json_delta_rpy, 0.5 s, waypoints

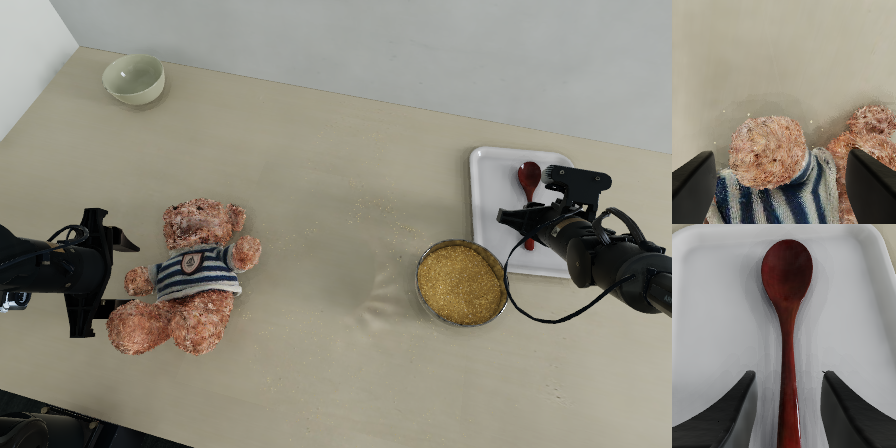R 500 -294 48, 69 2 -72, 2 -100 0, 35. L 224 306 84, 31 -8 -95, 93 24 29, 69. Camera 101 -42 628, 45 11 -88, 25 -97 0

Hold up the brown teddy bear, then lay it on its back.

{"right": {"position": {"x": -42.9, "y": -2.3, "z": 84.8}, "rotation": {"roll": -1.4, "pitch": 0.5, "yaw": -1.3}, "grip": 0.36}, "left": {"position": {"x": -26.0, "y": 25.1, "z": 79.1}, "rotation": {"roll": -0.6, "pitch": 0.7, "yaw": -1.0}, "grip": 0.70}}
